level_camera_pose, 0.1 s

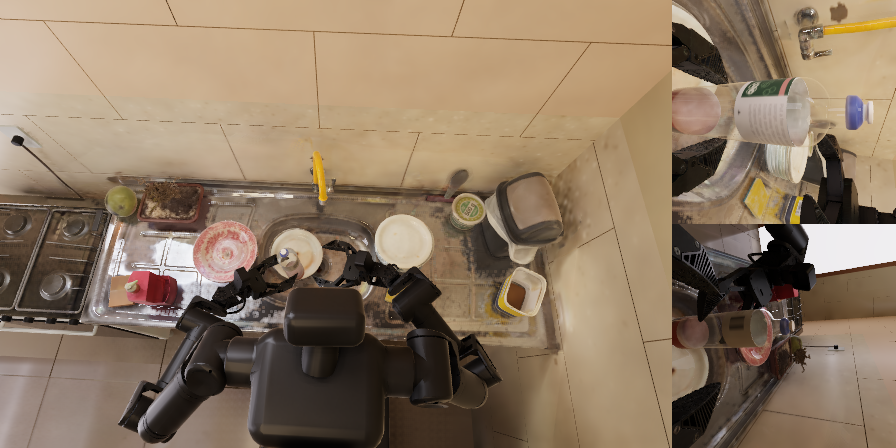R -70 1126 346, -92 27 29, 31 1 95, 95. L -140 1219 354, 81 29 51, 55 -3 -84, 61. Camera 1337, 0 92 38, 100 0 0
R482781336408527529531501595095 L465805339581529551555497416061

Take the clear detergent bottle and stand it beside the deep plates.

R497781335409532527529501596095 L454805332576529559562498421021
